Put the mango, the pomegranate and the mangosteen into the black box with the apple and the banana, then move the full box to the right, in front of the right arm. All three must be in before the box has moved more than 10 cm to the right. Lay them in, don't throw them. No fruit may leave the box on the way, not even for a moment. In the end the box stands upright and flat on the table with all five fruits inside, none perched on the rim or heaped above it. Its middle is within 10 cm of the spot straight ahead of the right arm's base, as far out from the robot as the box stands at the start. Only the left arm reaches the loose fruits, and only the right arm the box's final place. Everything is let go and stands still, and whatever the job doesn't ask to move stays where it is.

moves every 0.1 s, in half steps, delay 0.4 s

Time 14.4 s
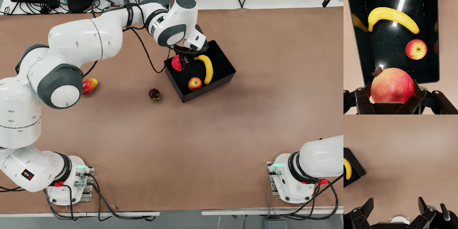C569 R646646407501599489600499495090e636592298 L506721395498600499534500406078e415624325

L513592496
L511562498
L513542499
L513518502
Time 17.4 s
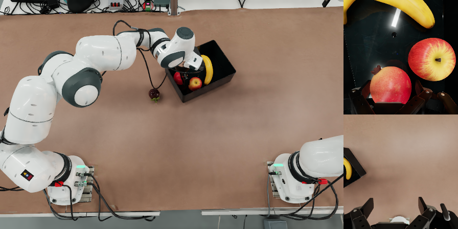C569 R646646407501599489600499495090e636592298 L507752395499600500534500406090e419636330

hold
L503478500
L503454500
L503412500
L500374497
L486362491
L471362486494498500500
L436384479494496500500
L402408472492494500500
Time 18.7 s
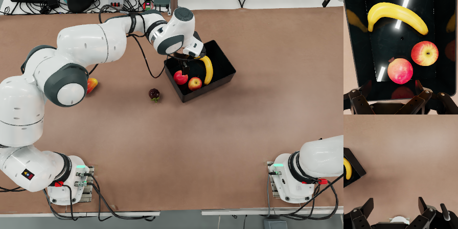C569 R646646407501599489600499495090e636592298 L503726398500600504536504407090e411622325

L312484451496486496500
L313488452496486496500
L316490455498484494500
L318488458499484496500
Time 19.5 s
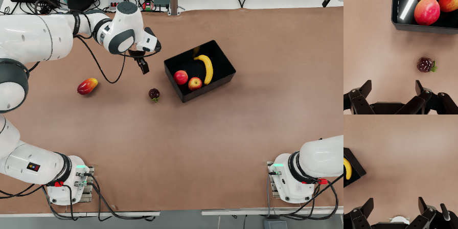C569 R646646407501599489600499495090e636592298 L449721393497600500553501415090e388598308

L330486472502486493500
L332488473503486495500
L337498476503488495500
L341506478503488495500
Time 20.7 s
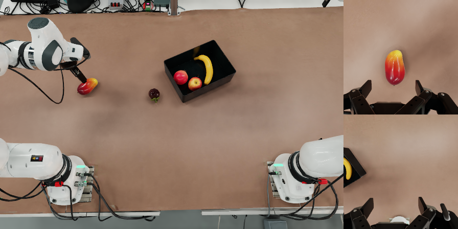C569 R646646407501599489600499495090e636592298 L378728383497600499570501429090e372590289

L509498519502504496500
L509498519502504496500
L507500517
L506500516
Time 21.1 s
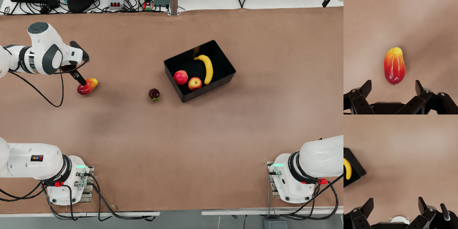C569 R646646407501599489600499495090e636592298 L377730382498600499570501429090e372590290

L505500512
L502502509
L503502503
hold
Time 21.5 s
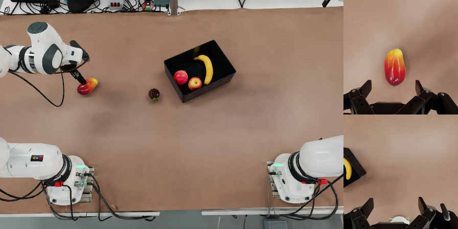C569 R646646407501599489600499495090e636592298 L377730383499600500569501428090e372590291

hold
L500498497
L500496497
L500496497
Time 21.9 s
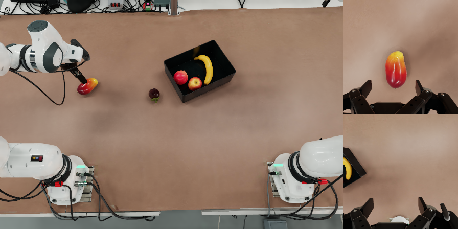C569 R646646407501599489600499495090e636592298 L378731385500600500569500428090e372590292

L500496497
L500496497
L500496497
L500496497
L500496497
L500496497
L500496497
L500496497
L500496497
L499516499
L497536497
L497568497
L499602499
L500620500
L500626500
L499614501
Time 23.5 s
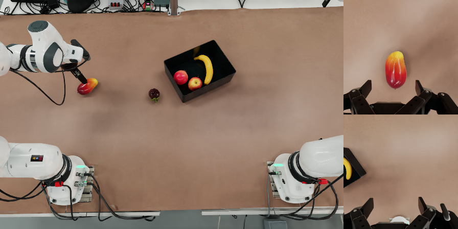C569 R646646407501599489600499495090e636592298 L378732385500600499569500428090e372591295

L497598503
L497574505
L498556510
L499536511
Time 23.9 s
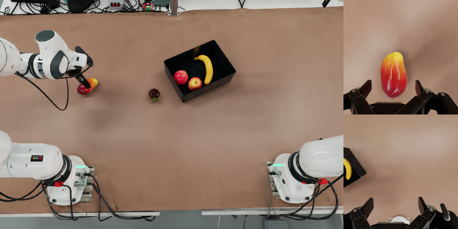C569 R646646407501599489600499495090e636592298 L378746384501600499569499428090e372594304

L499524511
L501518510
L500516508
L500516508
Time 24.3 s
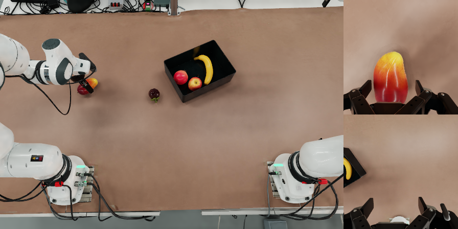C569 R646646407501599489600499495090e636592298 L377754383501600498569498428090e372597311

L500516506
L501514504501498501460
L501510501500498500460
L501504501500498500460
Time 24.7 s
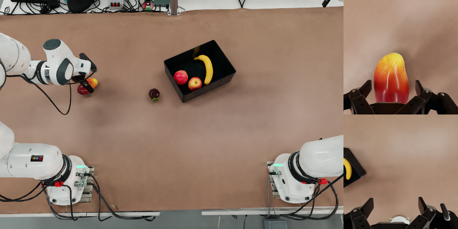C569 R646646407501599489600499495090e636592298 L377755384500600499569499427090e372598312

L501498501500500500460
L500500500500500500460
L500500500500500500460
L500500500500500500460
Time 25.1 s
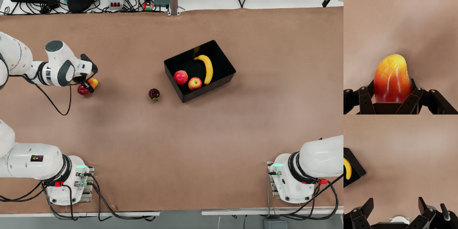C569 R646646407501599489600499495090e636592298 L377757384500600500569500428066e372599314

hold
hold
hold
hold
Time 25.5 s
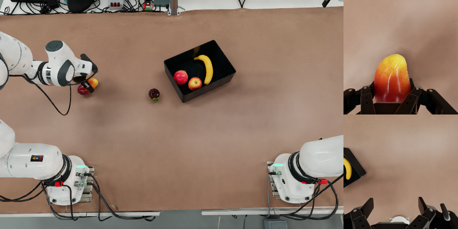C569 R646646407501599489600499495090e636592298 L377757384500600500569500428065e372599313

L500480500
L500462500
L500424500
L500386497
L509352492
L521332487
L545340484
L565360480
L588394481
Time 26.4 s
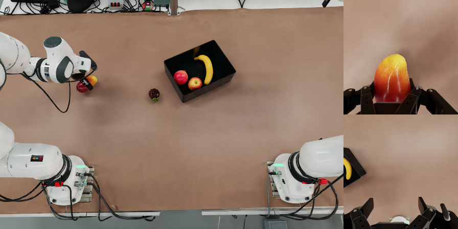C569 R646646407501599489600499495090e636592298 L377751387499600500570501428065e372597310

L601424485
L594452488498498494490
L584470489496498496490
L553480487496498496490
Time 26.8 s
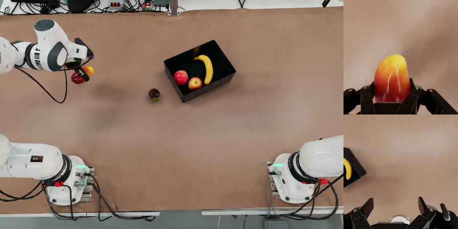C569 R646646407501599489600499495090e636592298 L383728388498600501569503428065e373591295

L531486486495498494490
L515488487495498494490
L509490486495498494490
L508490488496500496490
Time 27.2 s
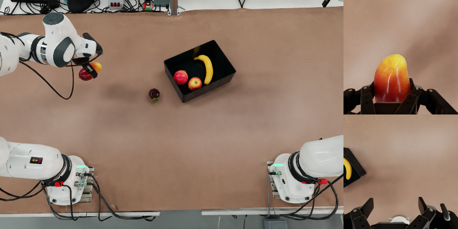C569 R646646407501599489600499495090e636592298 L395724389498600502569503428065e375590291

L508490488496500496490
L506490489
L503490492
L500490494
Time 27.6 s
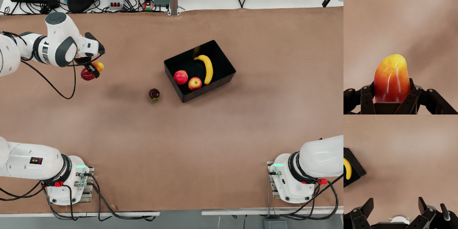C569 R646646407501599489600499495090e636592298 L396724388499600502570502428065e375590291

L496492496
L495492497
L495494497
L496498496
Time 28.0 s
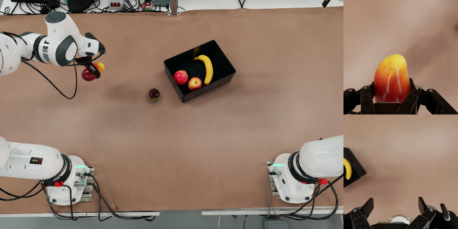C569 R646646407501599489600499495090e636592298 L397723387500600500570500428065e375590291

L499500496
L499504496
L499504496
L499504496
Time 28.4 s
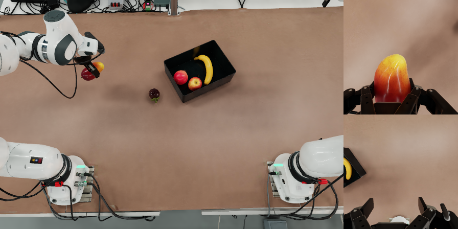C569 R646646407501599489600499495090e636592298 L397722387500600500569500428065e375590290

L499504496
hold
hold
hold
hold
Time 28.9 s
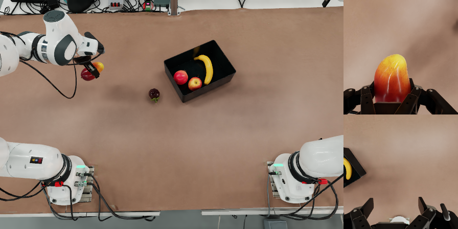C569 R646646407501599489600499495090e636592298 L397722387500600500569500428065e375590290

L501498504
hold
hold
hold
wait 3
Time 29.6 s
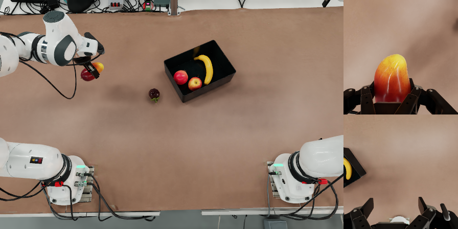C569 R646646407501599489600499495090e636592298 L397722387500600500569500428065e375590289

L522498504
L544494507
L588488515501498499490
L626480524
L661474533503496495490
L682476539502496493490
L687484542499494493490
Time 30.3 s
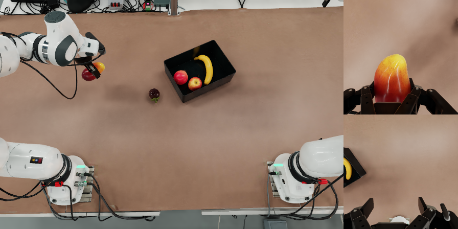C569 R646646407501599489600499495090e636592298 L400722387500600501568500427065e376590289

L687490545499494493490
L686496546496494493490
L684498547498494494490
L681500550499494496490
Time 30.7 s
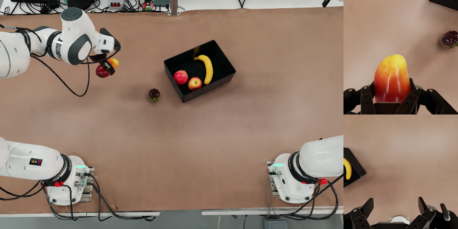C569 R646646407501599489600499495090e636592298 L423716389504600506569502427065e379590291

L680500551500494497490
L681502553500494497490
L681504553500494497490
L682510554501494499490
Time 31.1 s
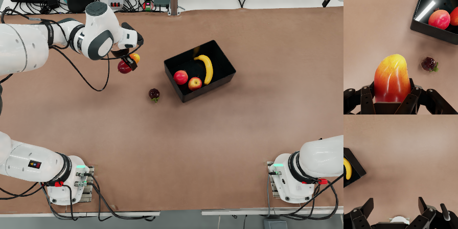C569 R646646407501599489600499495090e636592298 L450712393510599508570499428065e384593299

L685516555503494497490
L685524555501494499490
L685530555501494499490
L684540559503494500490
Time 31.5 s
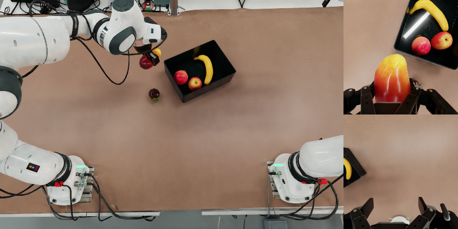C569 R646646407501599489600499495090e636592298 L476708397515598511570498429065e392599308

L683548562504494502490
L667568561504492502490
L651586558504492504490
L615606553502492506490
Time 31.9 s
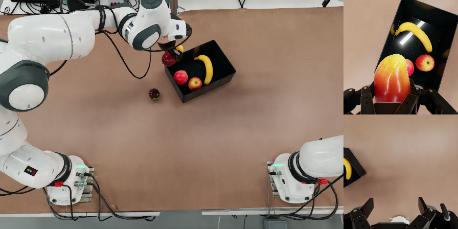C569 R646646407501599489600499495090e636592298 L503707400519597513570495429065e403610318

L585620547504492507490
L550642541504492507490
L522656534505494509490
L508660527505494509490
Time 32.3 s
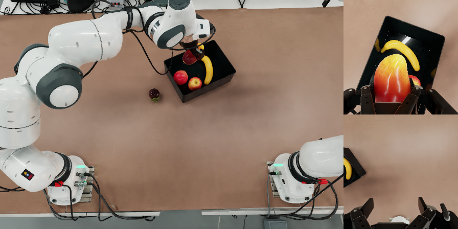C569 R646646407501599489600499495090e636592298 L526713404522597513570494429065e416625325

L506656524507494507490
L506636522507494507490
L506620519508494506490
L507596517508496506490
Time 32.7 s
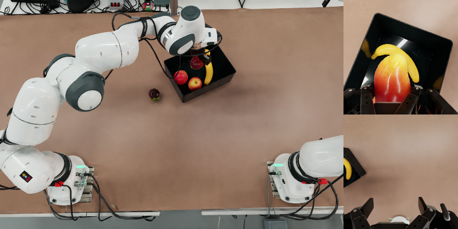C569 R646646407501599489600499495090e636592298 L531731407521597512571493430065e423640328

L506578516508496506490
L505558514507496507490
L502544514507496507490
L502536514507496507490
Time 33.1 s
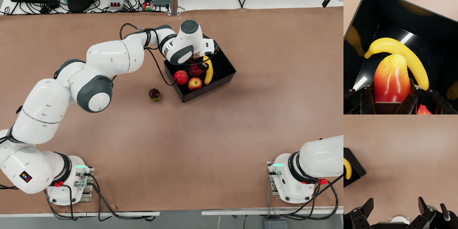C569 R646646407501599489600499495090e636592298 L532746408521597512571493430065e425648330

L499534511507496507490
L495534507507496507514
L491536502507496507513
L494532502507498507513
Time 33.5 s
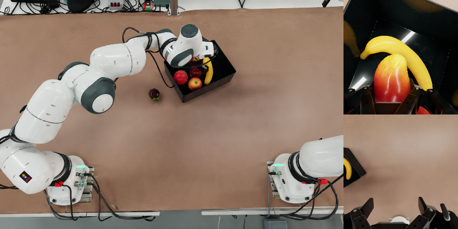C569 R646646407501599489600499495090e636592298 L532749408522597512571493430065e426652331

L496526504505498506507
L496522504505498506500
L495522507504496504500
L495522507504496504500
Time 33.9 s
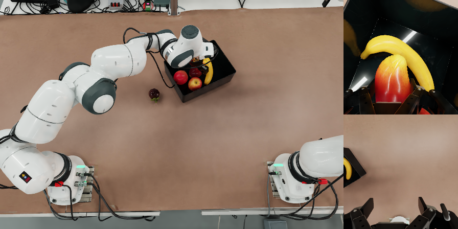C569 R646646407501599489600499495090e636592298 L532751408521597513572494431078e427652330

L495522507504496504500
L498518504
L501514501
L504506504
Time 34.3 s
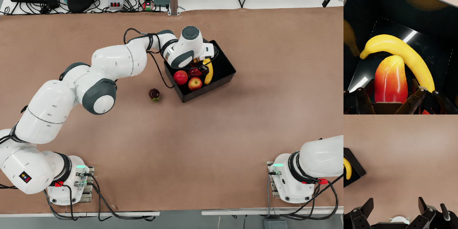C569 R646646407501599489600499495090e636592298 L532751408520597514572495431078e427653330

L504500504
L502498506
L500498503
L500498500
